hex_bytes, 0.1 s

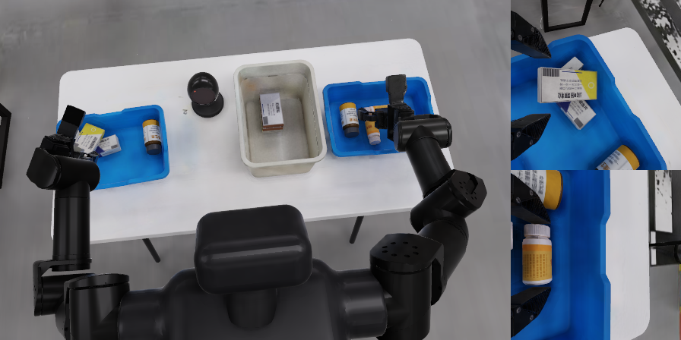R 355 1279 680, -6 79 61, 100 0 9, 86. L -522 1188 512, -12 88 47, 91 28 -30, 76. Camera 1296, -2 94 35, 100 2 0

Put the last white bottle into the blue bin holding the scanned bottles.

8047FF7FC80080080029E800800800800800800466
